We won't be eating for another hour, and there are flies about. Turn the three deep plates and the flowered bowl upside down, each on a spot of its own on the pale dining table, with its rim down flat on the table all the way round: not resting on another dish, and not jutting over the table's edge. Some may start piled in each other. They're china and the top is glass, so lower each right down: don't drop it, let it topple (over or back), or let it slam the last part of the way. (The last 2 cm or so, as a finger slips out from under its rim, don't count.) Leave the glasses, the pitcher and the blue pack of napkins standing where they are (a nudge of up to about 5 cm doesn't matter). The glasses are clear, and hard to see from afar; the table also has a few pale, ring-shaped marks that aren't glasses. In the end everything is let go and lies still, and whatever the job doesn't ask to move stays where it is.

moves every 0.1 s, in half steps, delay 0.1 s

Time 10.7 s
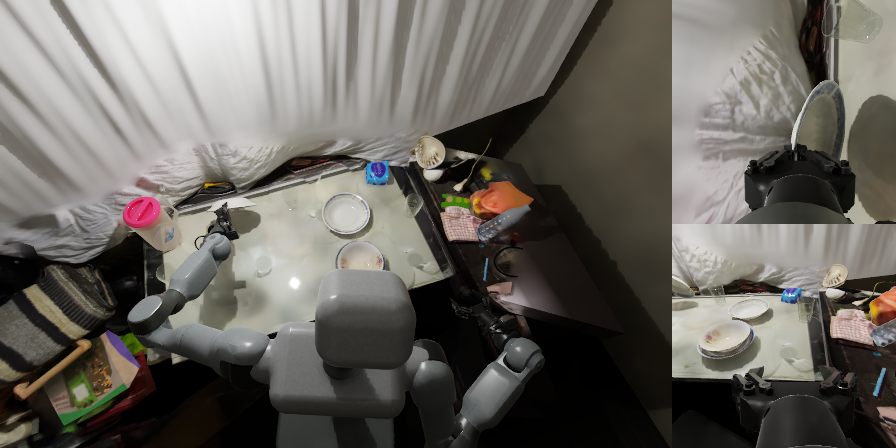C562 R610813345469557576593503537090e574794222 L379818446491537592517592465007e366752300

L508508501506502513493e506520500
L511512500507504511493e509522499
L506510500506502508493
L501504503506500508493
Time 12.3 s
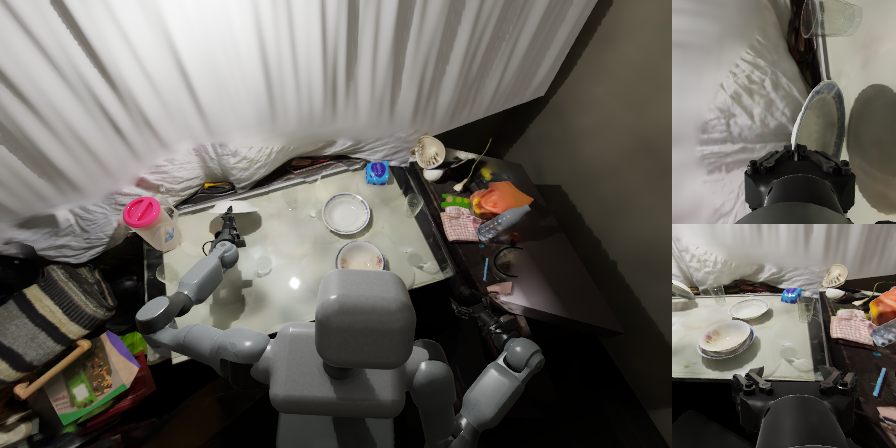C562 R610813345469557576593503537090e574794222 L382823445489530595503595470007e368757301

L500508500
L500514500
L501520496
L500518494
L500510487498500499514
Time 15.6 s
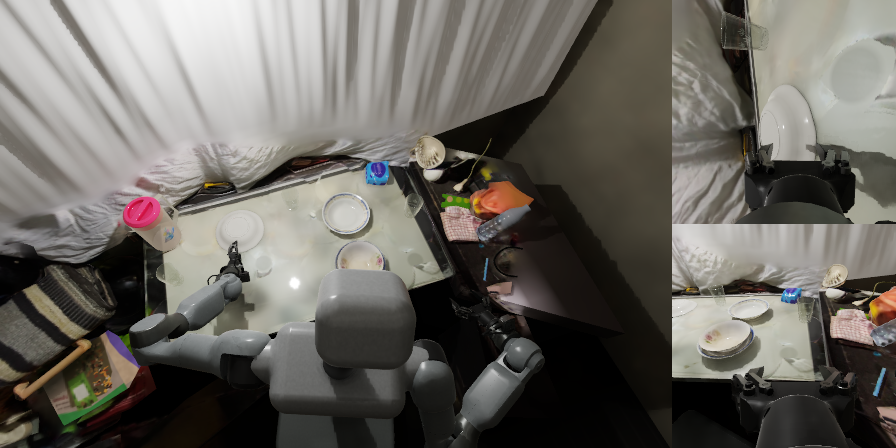C562 R610813345469557576593503537090e574794222 L386855410491554584507584447072e365755288

L511444457
L511436463
L513438469
L510468478
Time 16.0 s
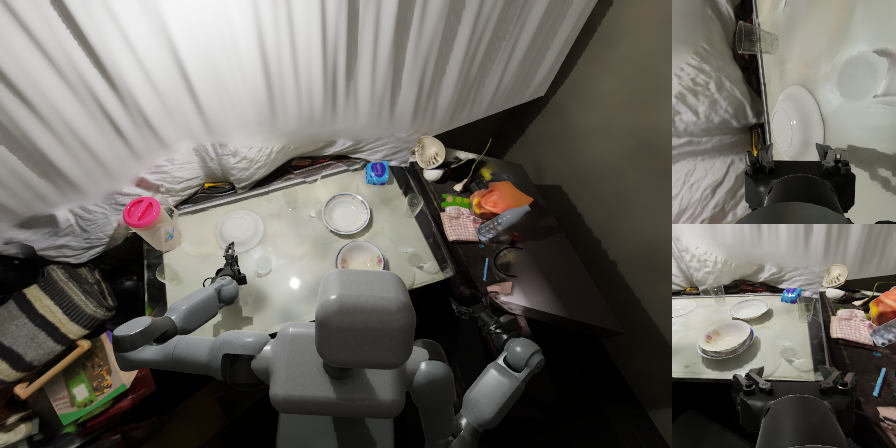C562 R610813345469557576593503537090e574794222 L386843403490554584507584447072e361745284

L508496488
L503510491
L501510492
L501510492
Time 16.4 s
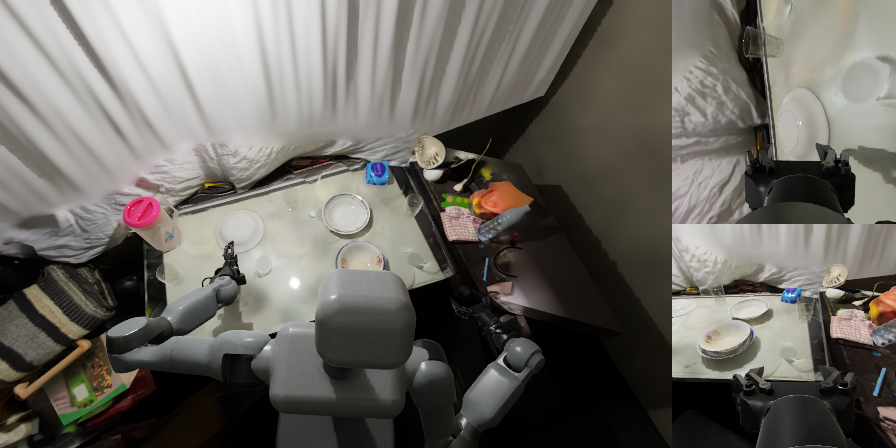C562 R610813345469557576593503537090e574794222 L388839402491554584507584447072e360741283

L501510492
L500508494
L499504496
hold
hold
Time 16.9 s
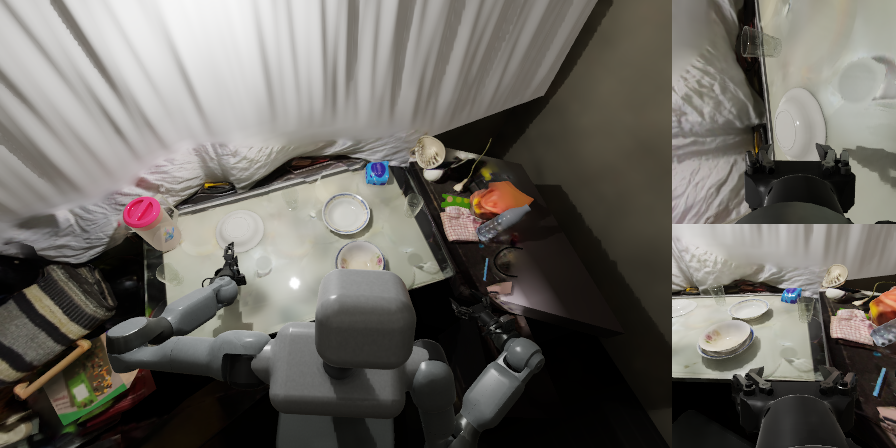C562 R610813345469557576593503537090e574794222 L387840401491555583507584446072e360742283

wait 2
L530500511499510502493
L558500521497518501493
L554498521501514498495
L553496523501514498490
L564500523500520500490
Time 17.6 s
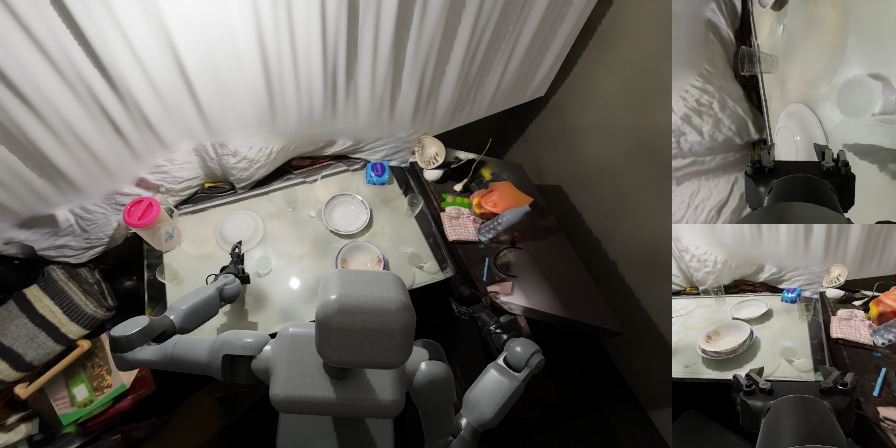C562 R610813345469557576593503537090e574794222 L397841404499556583501583444064e361744284

L570496529500522500493
L540500518500512500500
L541496521500512500491
L557500524500518500491
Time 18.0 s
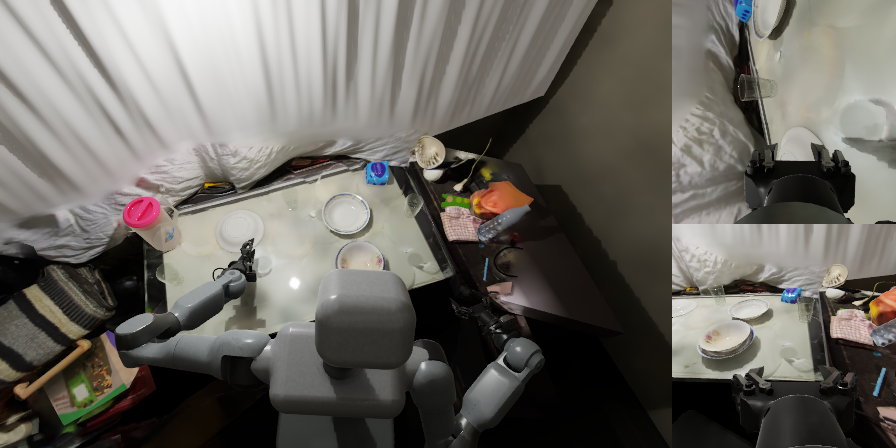C562 R610813345469557576593503537090e574794222 L408841407510557582494582444055e362748287

L570496531501520498494e512536513
L542500519500512500500e511528506
L540498520500512500490
L556502522499518502490
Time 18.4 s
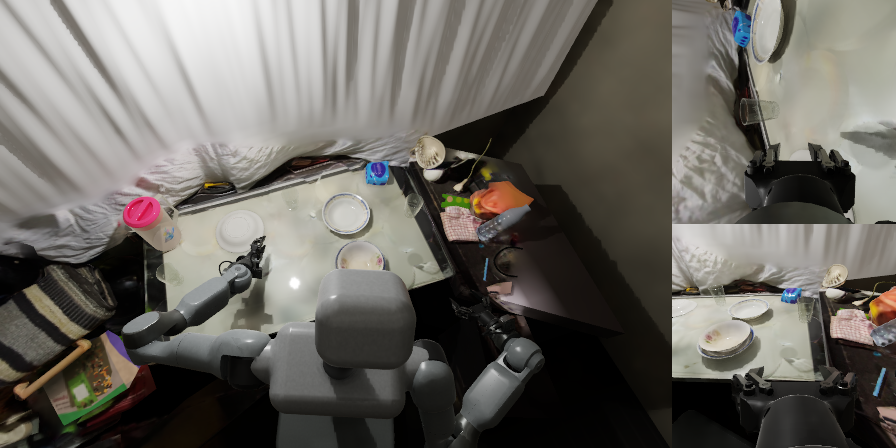C562 R610813345469557576593503537090e574794222 L420841411520557580487582444046e364753289

L568498528500520500493
L542498519500512500500
L539498522500512500490
L557502524499518502491
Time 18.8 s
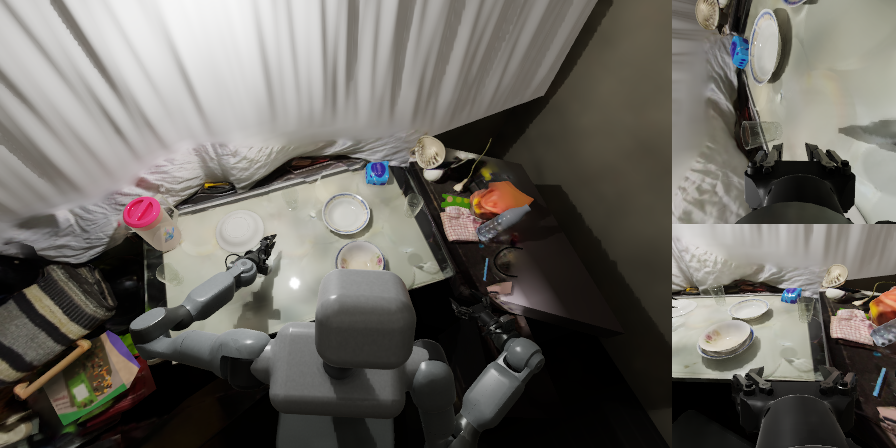C562 R610813345469557576593503537090e574794222 L431841415529558576480581445037e366757294

L570500529500522500494
L541500521500514500500e516526514
L536502523500512500492e518528515
L555504524500516500492
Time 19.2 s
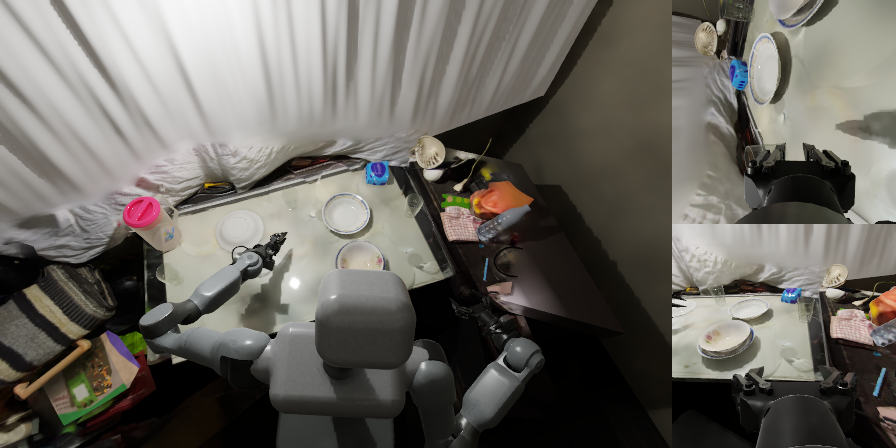C562 R610813345469557576593503537090e574794222 L443842419539559571473581448029e370762298

L568502530500520500494
L541500523499512502500
L536502523501512503500
L555506526499518502500
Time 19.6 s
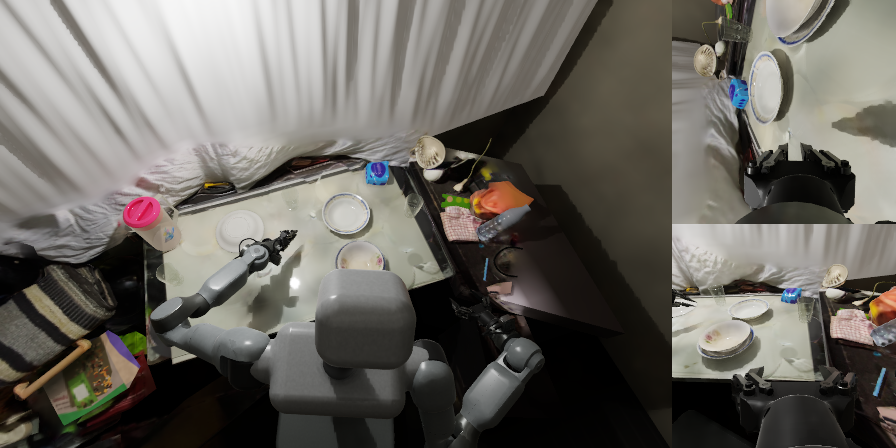C562 R610813345469557576593503537090e574794222 L454843423546560566466580451022e375766304

L568506530500520500500
L538502524502512501500e528522523
L536508523499512502500e530524523
L552514527499516502500
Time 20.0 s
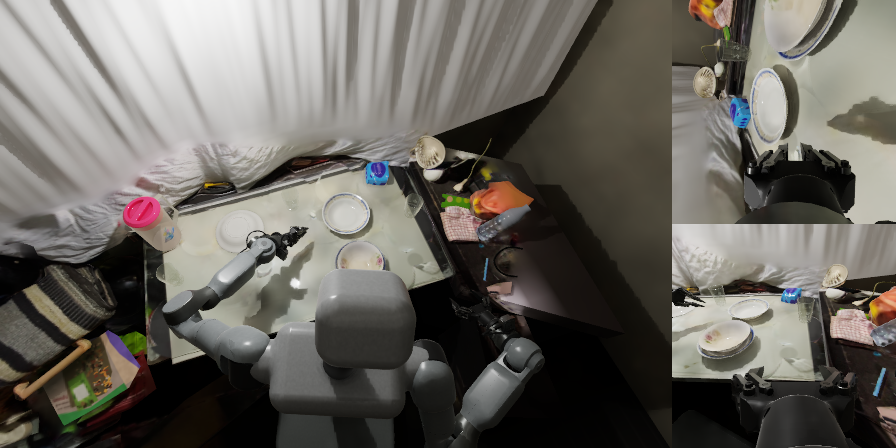C562 R610813345469557576593503537090e574794222 L465844426554560559460580455022e381770311

L560508534500518500500
L536508525500512500500
L521512524500506500500
L524516521500504500500
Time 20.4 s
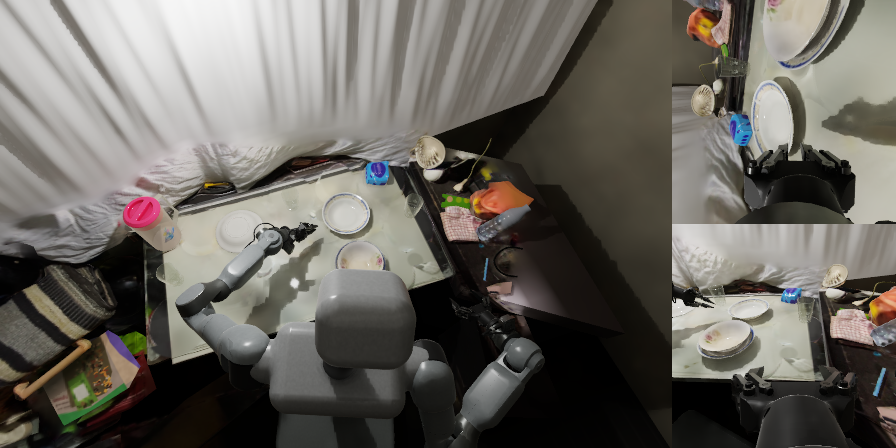C562 R610813345469557576593503537090e574794222 L475847431560561552455579459022e388774318

L527514520502504501500
L519510517501504503500
L512510515
L510506514500502500500
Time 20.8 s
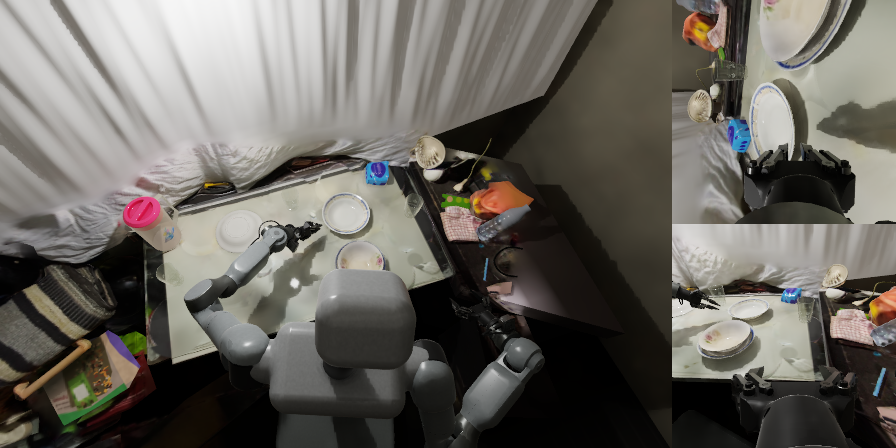C562 R610813345469557576593503537090e574794222 L480849433561561550453579461022e392776321

L509506510
L509504512500502500500
L509502510
L507502509
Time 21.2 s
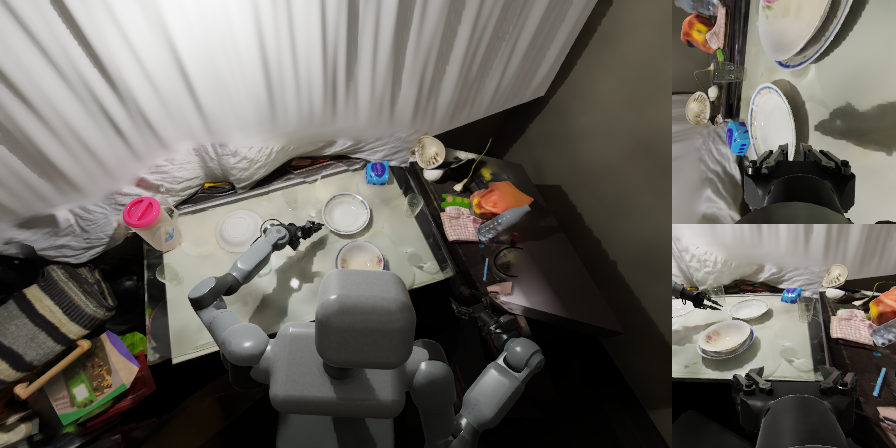C562 R610813345469557576593503537090e574794222 L482851435562561549453579461022e395776323

L508502507502502501500
L508502507
L504498508
L502498505
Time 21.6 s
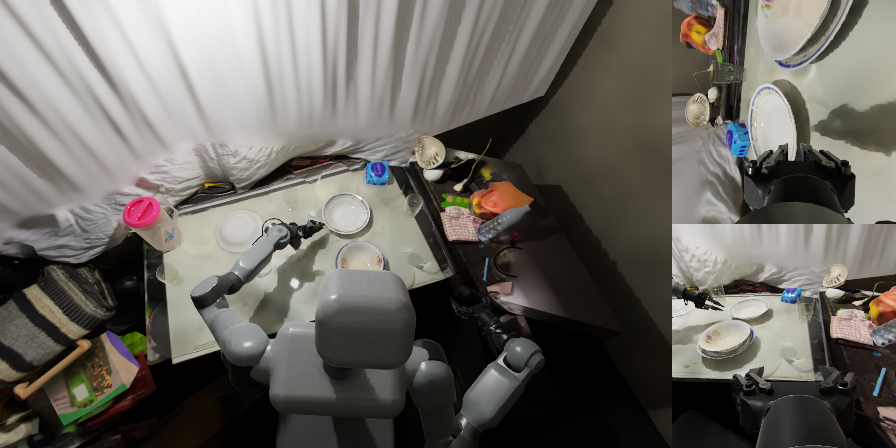C562 R610813345469557576593503537090e574794222 L483852436562561549452579462022e396776324

L501498504
L501498503
L501498503
L501498503
L503498503
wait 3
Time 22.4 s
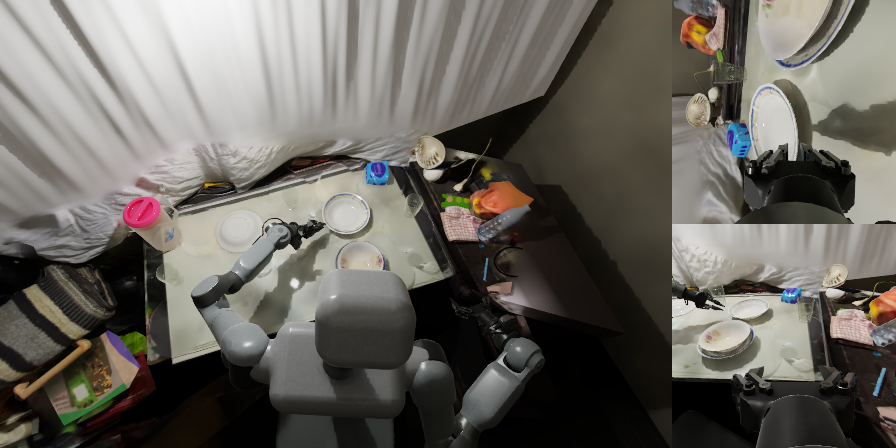C562 R610813345469557576593503537090e574794222 L483851436562561549452579462022e397777325

hold
L509508512
L517518523
L526526524
L523530525
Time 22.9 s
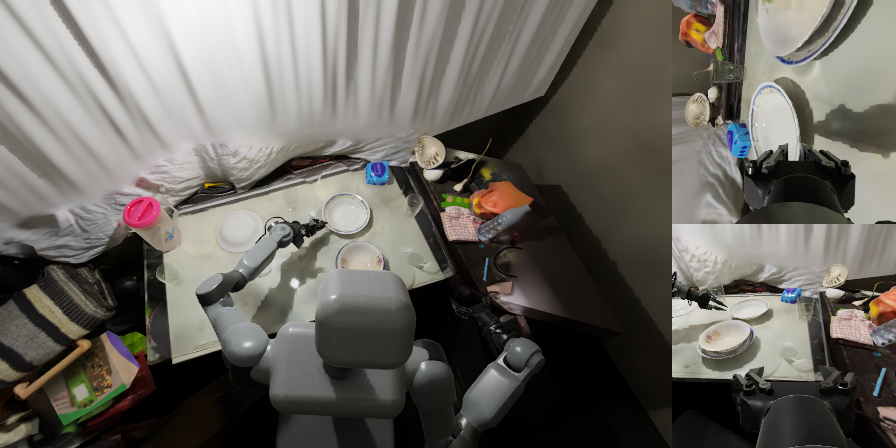C562 R610813345469557576593503537090e574794222 L486854439562561549452579462022e400778327

L524532523
L526530524
L522528521
L519526519
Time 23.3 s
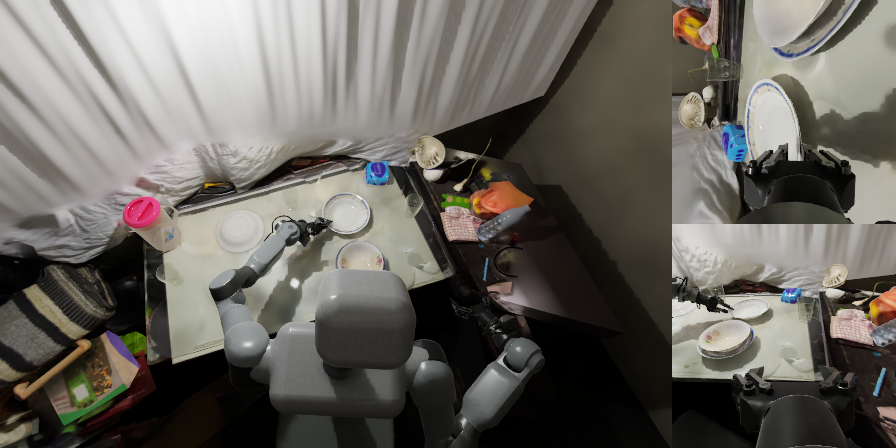C562 R610813345469557576593503537090e574794222 L492859444562561549452579462022e409780332

L507522511498500499478
L497518503498500499478
L493510502500500500488
L496508499499500502492
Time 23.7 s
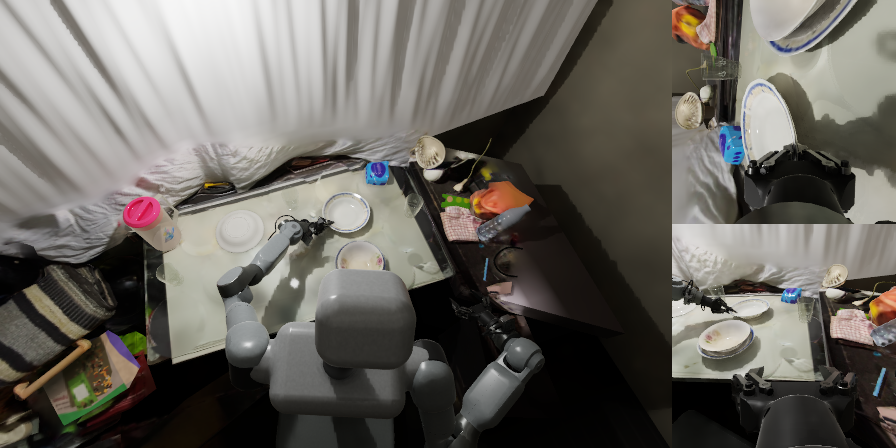C562 R610813345469557576593503537090e574794222 L494862446563560549453580463008e414780334

L497482497499500502492
L497456497499500502492
L498460499
L508470507
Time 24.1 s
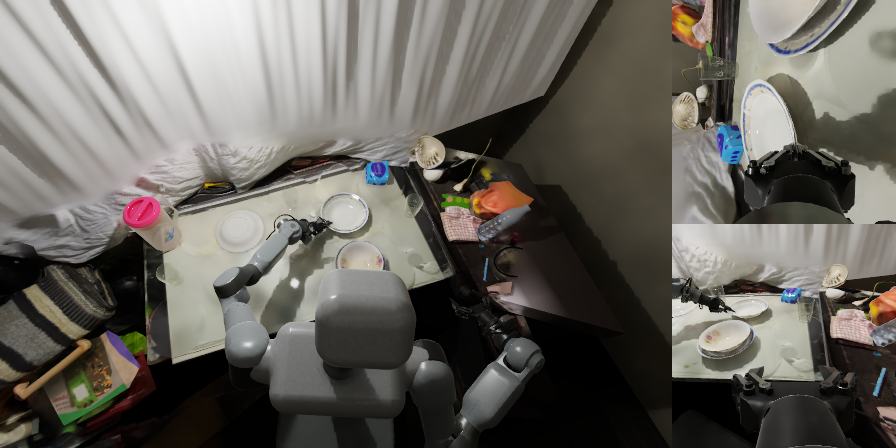C562 R610813345469557576593503537090e574794222 L492860445561563548451578461008e411779333

L511482506
L507486505
L507486505
L507486505
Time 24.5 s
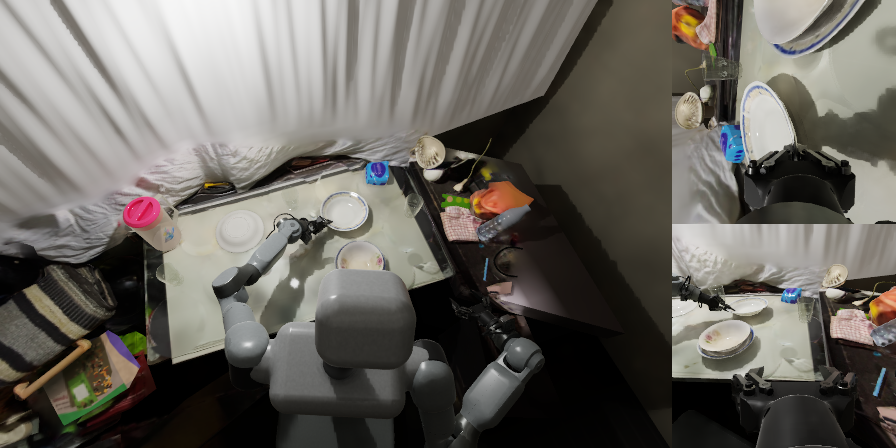C562 R610813345469557576593503537090e574794222 L492859445562562548451578462007e410779333

L504488506
L503492503
L502496501
hold
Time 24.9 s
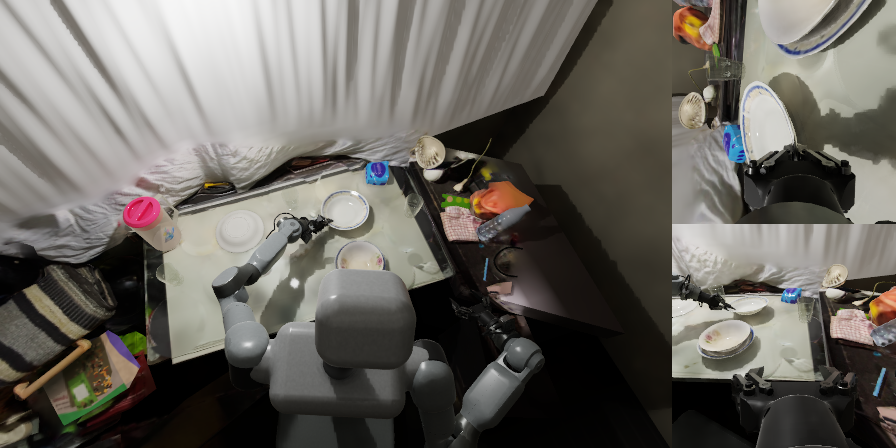C562 R610813345469557576593503537090e574794222 L493857445562561548452579462007e410779333

hold
hold
L506490494490490492493
L513482488479480486493
L521476484476478483493
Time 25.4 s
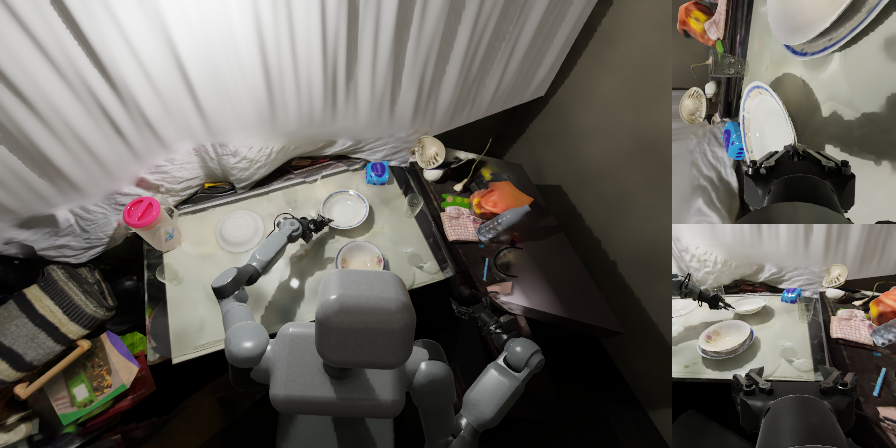C562 R610813345469557576593503537090e574794222 L494856445562562549457578455007e410779332

L524474481477478481493
L523476483477478481493
L525476483475478481493
L528476487475478481493
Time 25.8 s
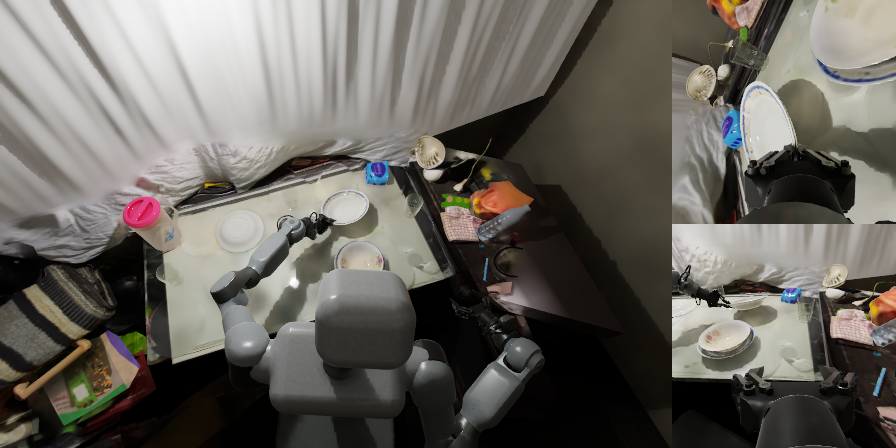C562 R610813345469557576593503537090e574794222 L497851442561562549477573436007e410782330

L534474487478478479493
L534474489478478479493
L534476489478478479493
L534474493478478479493e527522490
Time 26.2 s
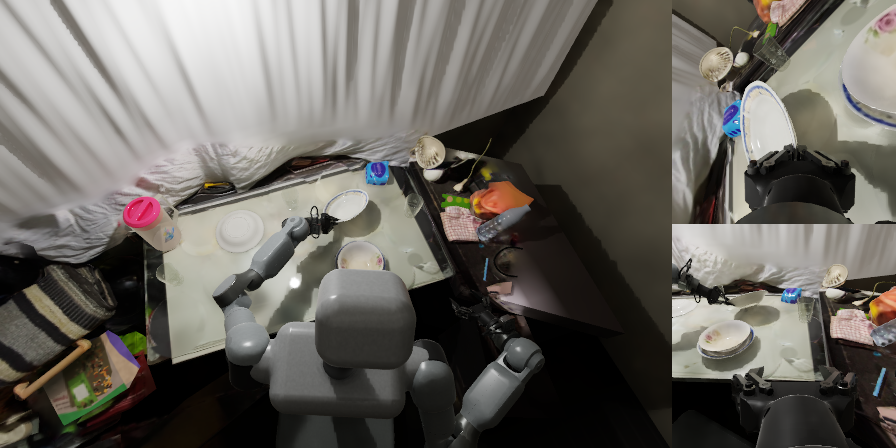C562 R610813345469557576593503537090e574794222 L502846440562562549500562422007e412785328

L535474491478478479493
L534472495476478479493
L534472495478480479493
L532470499478478478493
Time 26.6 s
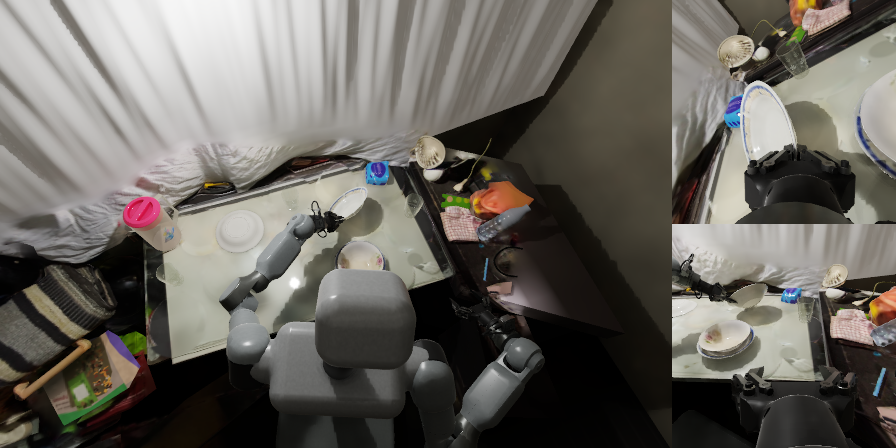C562 R610813345469557576593503537090e574794222 L507841440562561549523546414007e417788327

L532472499478478478493
L529472502478478478493
L531470502478478478493
L528470504478480478493
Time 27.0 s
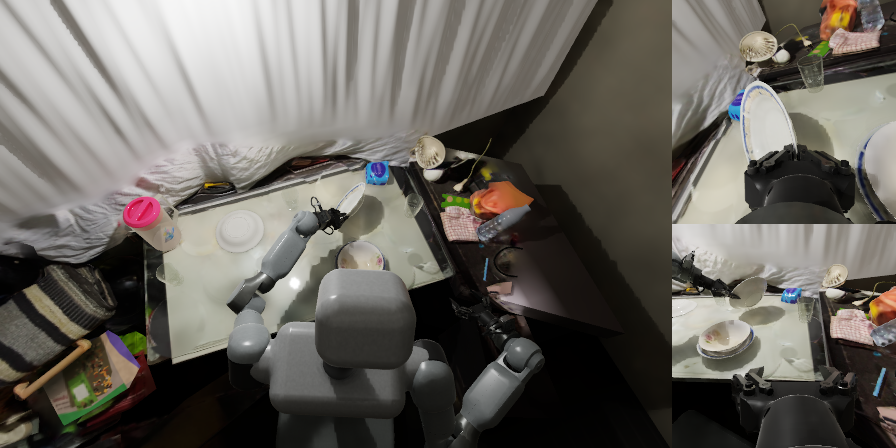C562 R610813345469557576593503537090e574794222 L512836441562560551545526414007e423791326

L530468504479480476493
L525470509479478476493
L525474509479480476493
L524474511479480476493
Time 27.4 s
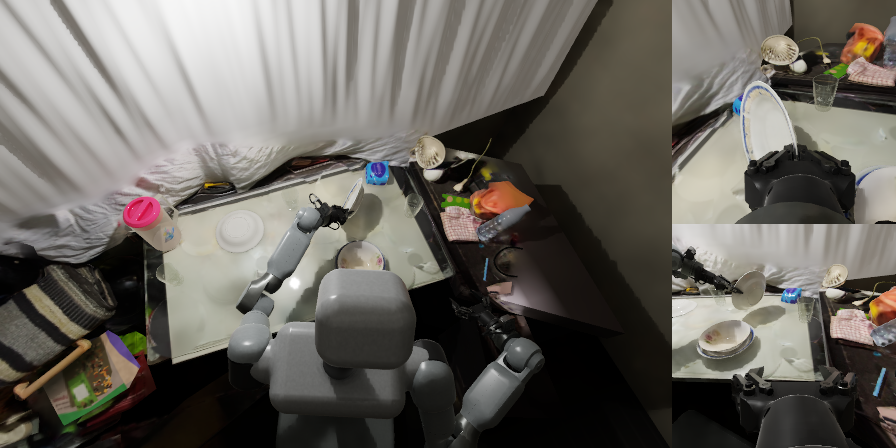C562 R610813345469557576593503537090e574794222 L517829443564557552561504421007e430793326

L522476510477480475493e508492513
L520476509477480475493e456464535
L512478513480482478493
L507482515479482480493
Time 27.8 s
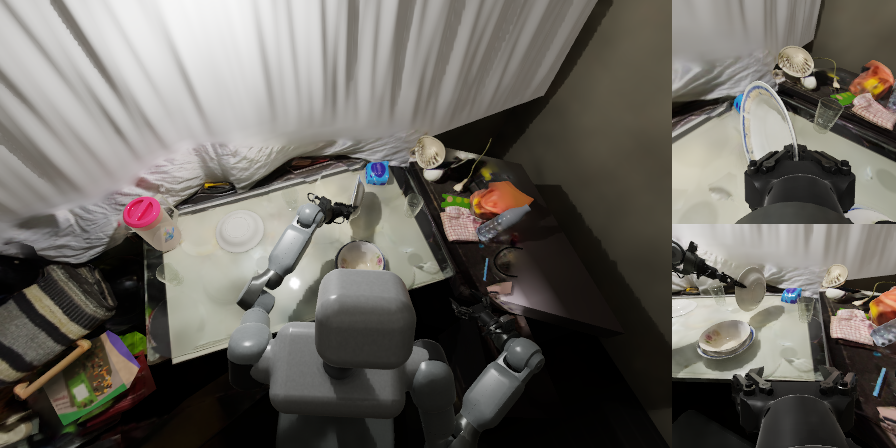C562 R610813345469557576593503537090e574794222 L520823445566553553571478433007e430790329

L512486513478482478493e488478521
L509486518480482478493
L506484519481482476493
L509484518478482471493
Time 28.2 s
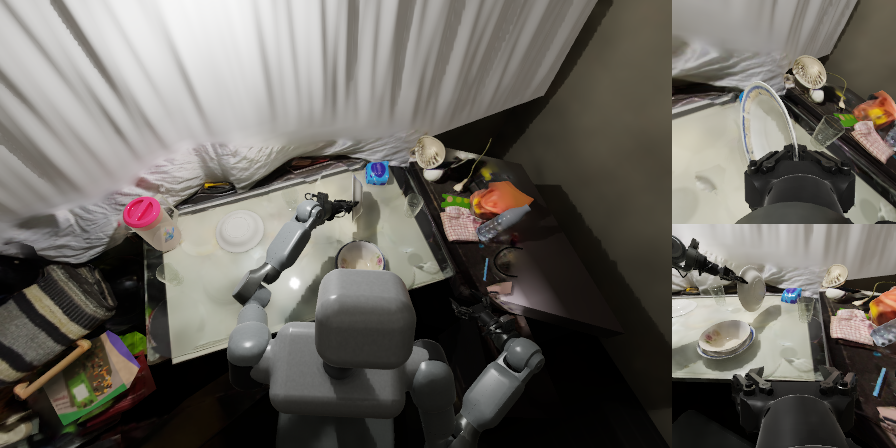C562 R610813345469557576593503537090e574794222 L521820449566551555575457449007e428787333

L509486518478482471493
L504490518478482471493
L503494516478482471493e508500503
L500496517478484471493e503498503
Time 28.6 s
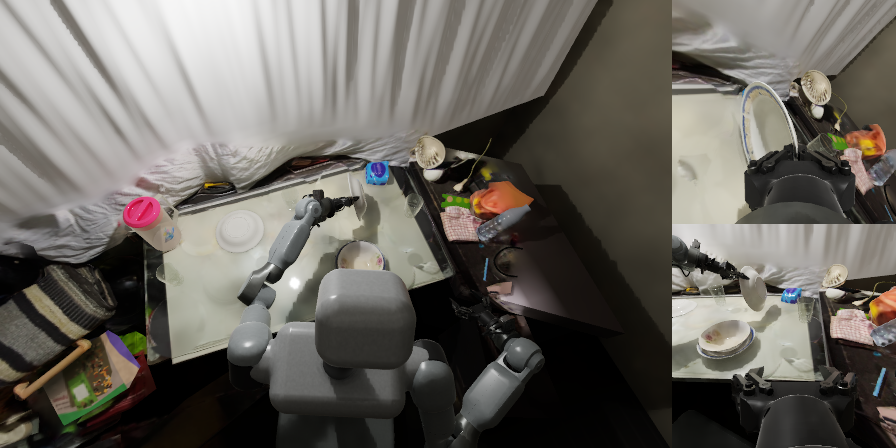C562 R610813345469557576593503537090e574794222 L522817453569546557569435469007e432788333

L498496518480486474493
L495494521480484472493
L498496518479484469493
L492506516479484469493e497496503
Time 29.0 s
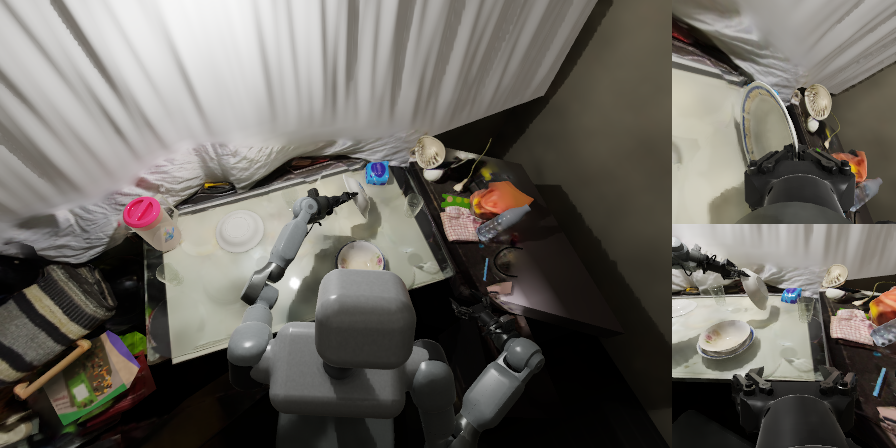C562 R610813345469557576593503537090e574794222 L521816457570541558557419488007e434788333

L490506516479484469493e487492506
L484516516480488474493
L486516514480488472493
L494510511488492481493
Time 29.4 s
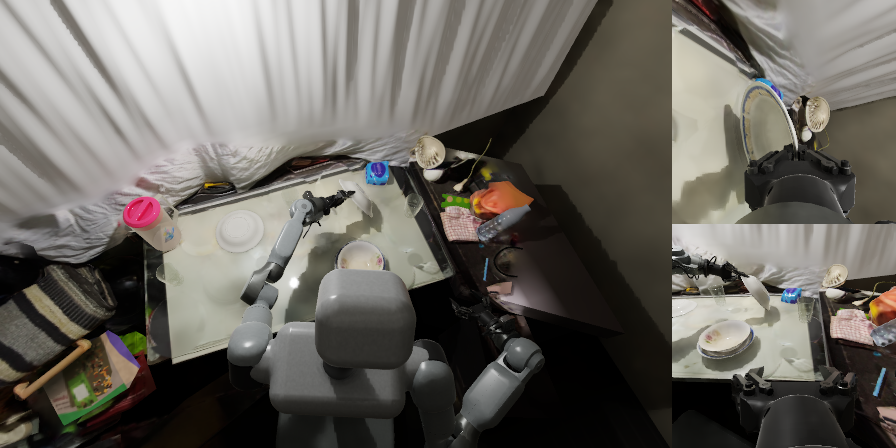C562 R610813345469557576593503537090e574794222 L517818460572535560539408507007e434787334

L501510504494496487493e487490508
L501508503494498487493e479486512
L495512502496498494493
L496510505496498494493
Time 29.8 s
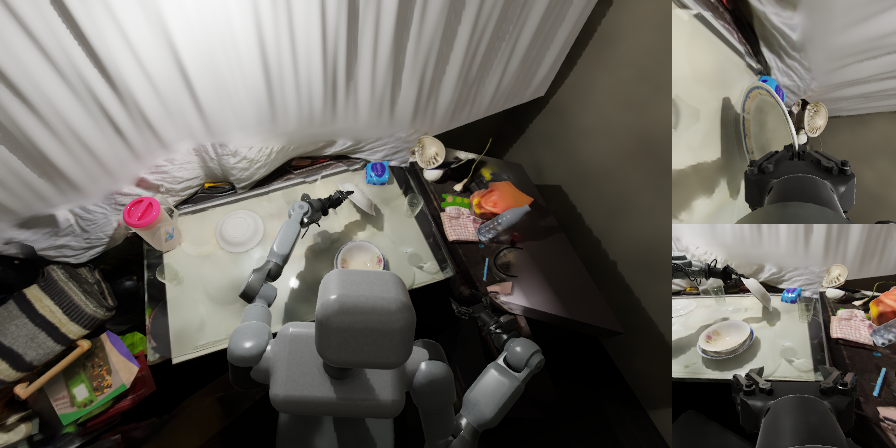C562 R610813345469557576593503537090e574794222 L516820461573533560530406514007e433786335

L501506503497498490493
L501504503497498490493e481486510
L503502503497498490493e478482514
L497508501
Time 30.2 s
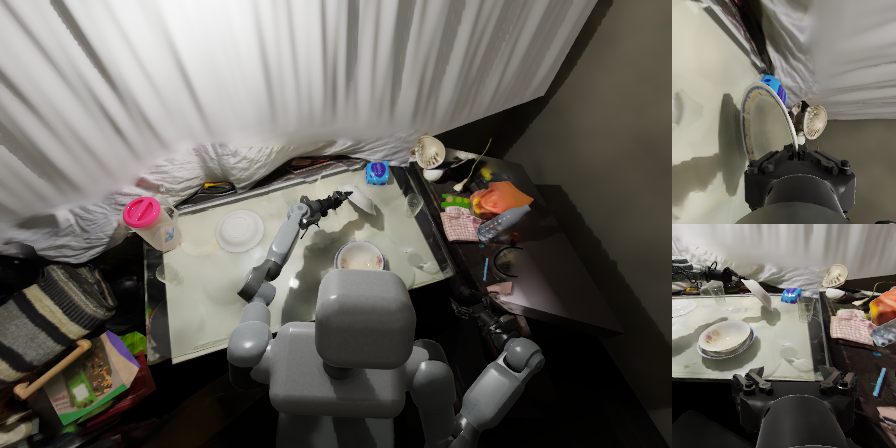C562 R610813345469557576593503537090e574794222 L516822462573531561524405518007e431785336

hold
hold
L502496501
L502496501
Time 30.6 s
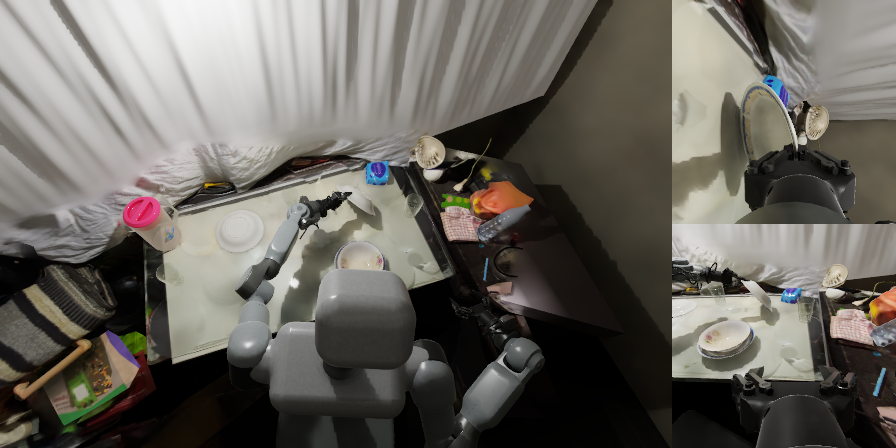C562 R610813345469557576593503537090e574794222 L515823462573531560524405519007e430784337

hold
hold
hold
hold
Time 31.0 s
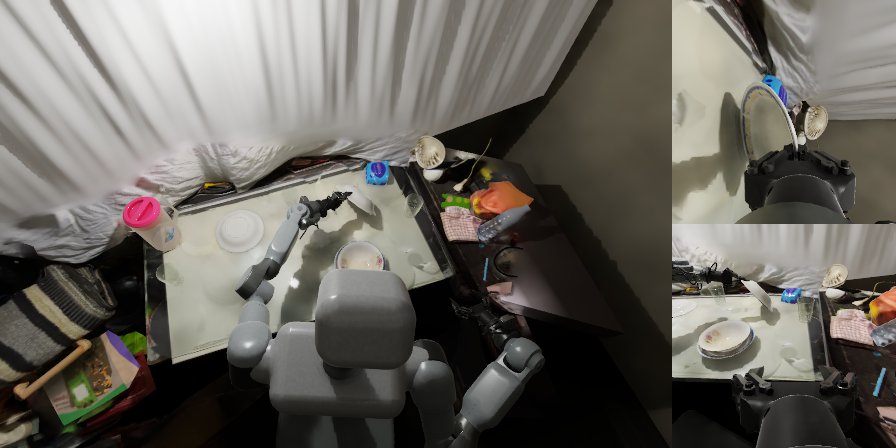C562 R610813345469557576593503537090e574794222 L515823462574530561524405518007e430784337

L502506501
L502514501
L501520498
L499520496
L493510489498500499514e474492501
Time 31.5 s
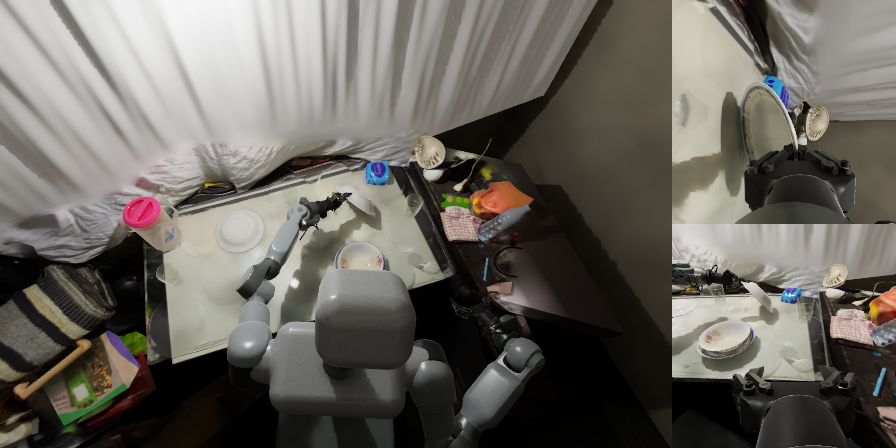C562 R610813345469557576593503537090e574794222 L515825462574529561523404518007e430784337

L488508485497500503507e463492497
L480512478497502508519
L480516474496502505513
L472528471495500507525
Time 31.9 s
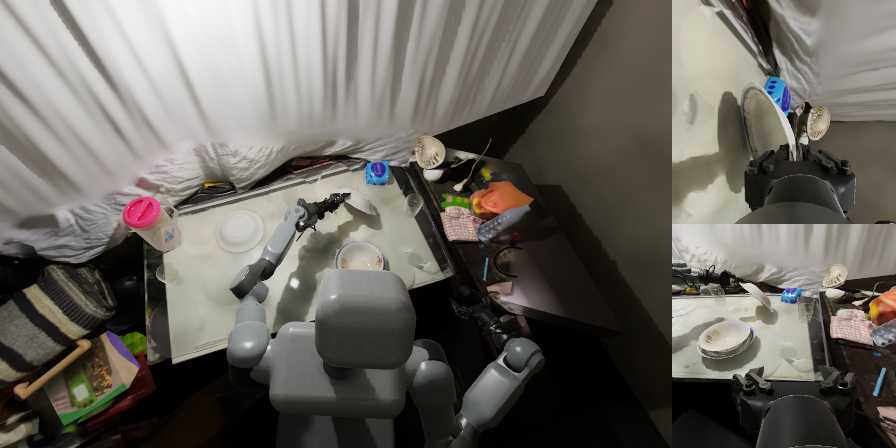C562 R610813345469557576593503537090e574794222 L512825460573531561524405519022e425783336

L468538470495500509518
L469544468493500508526e463498485
L471550469493500508517e466496488
L472558471494502511523
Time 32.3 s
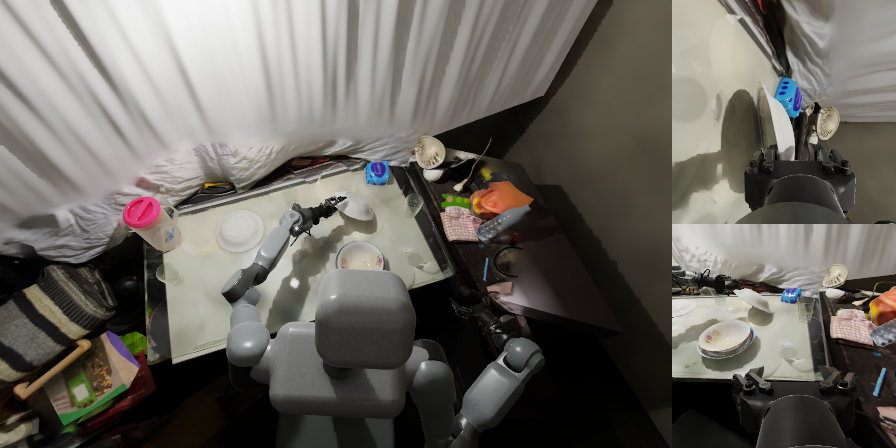C562 R610813345469557576593503537090e574794222 L506831455571536560528407523052e418784332

L477560475493502508515
L477570475493500508509
L473578476493500508500
L476578479493500508500
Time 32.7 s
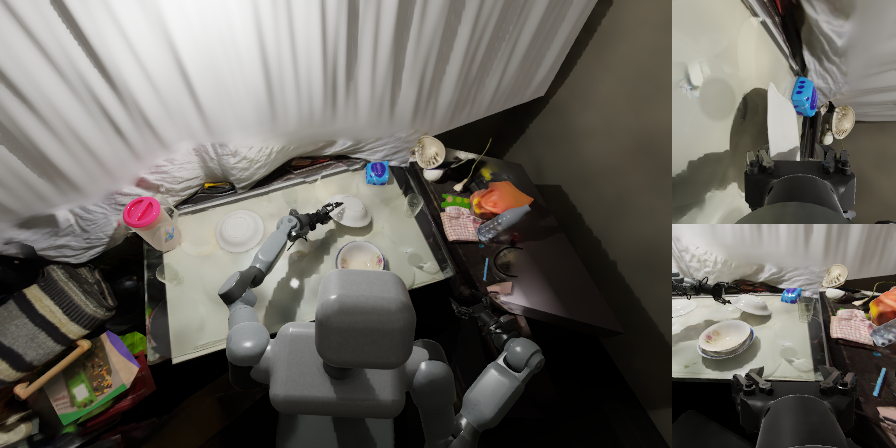C562 R610813345469557576593503537090e574794222 L502841451570541558532409525071e416784331

L481572483493500508500
L491560484494500506500
L492552487494500506500
L493542489496500505500e504494508
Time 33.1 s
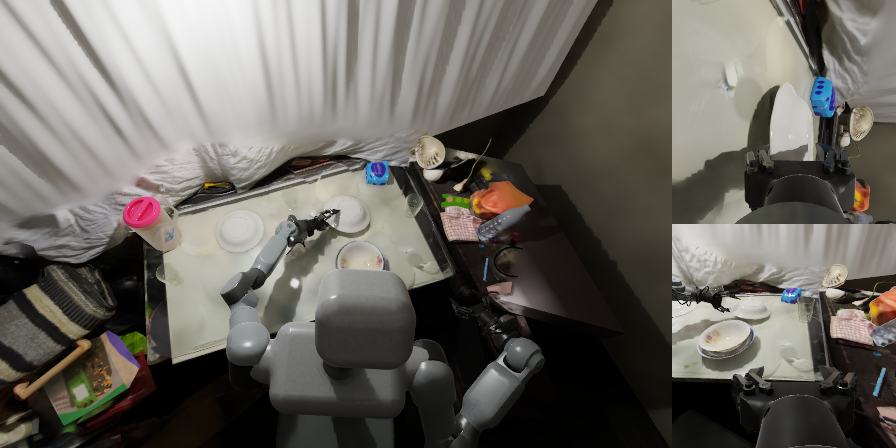C562 R610813345469557576593503537090e574794222 L498852449568546557535411529071e418785331

L495534490e501492509
L486524486495502507500
L476518483495500507500
L475508481496500505500
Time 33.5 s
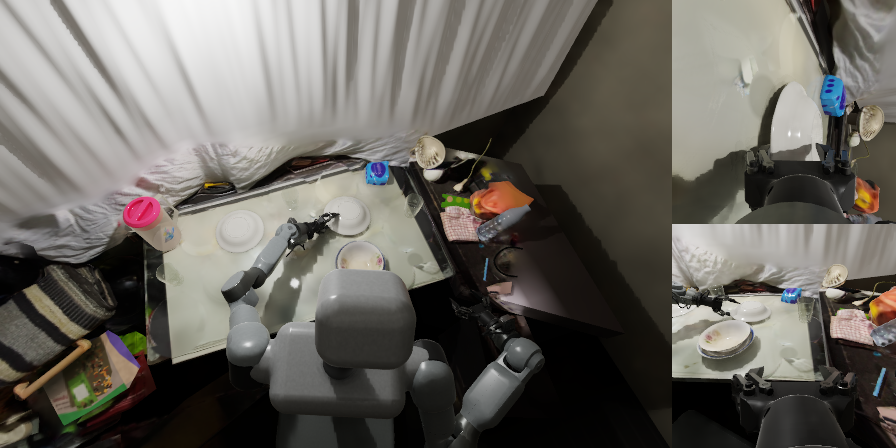C562 R610813345469557576593503537090e574794222 L497857447567548556538412530071e417784331

L480510474494502504500
L479508476496502505500
L478508478496500505500
L478508478496500505500
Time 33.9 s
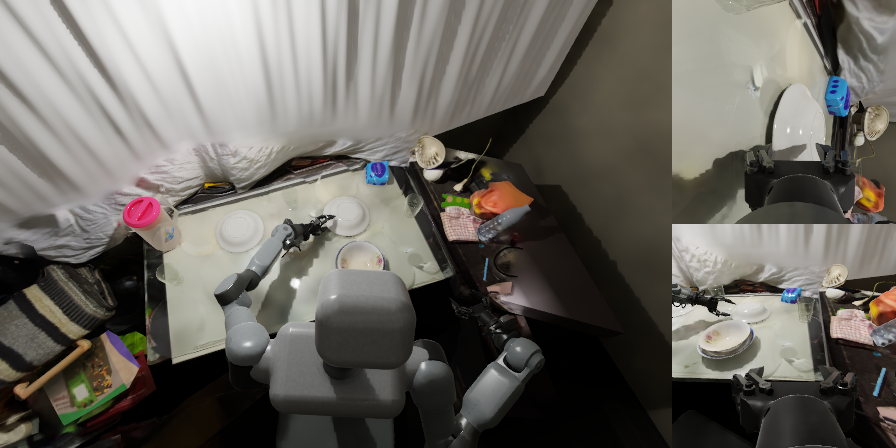C562 R610813345469557576593503537090e574794222 L492857444566551555540414532071e411784329

L479508476496500505500e469488491
L475494474e458484487
L471486469
L473460469
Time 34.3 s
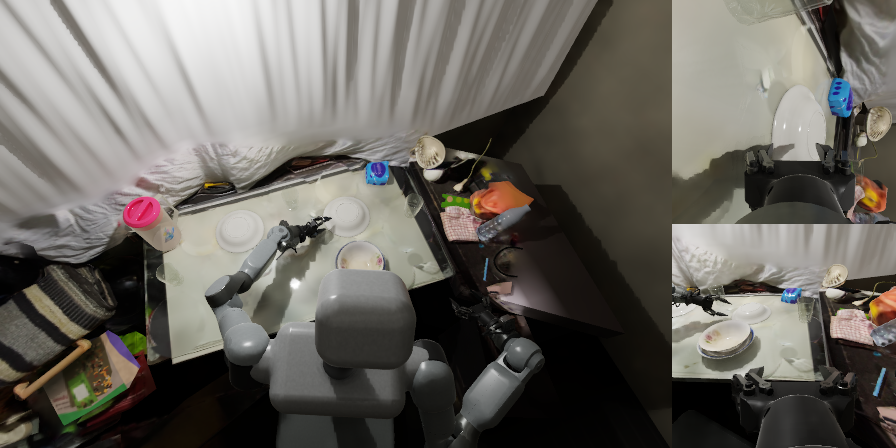C562 R610813345469557576593503537090e574794222 L487855440565553555541415534071e404782326

L473448467
L480438474
L483440475
L491468482
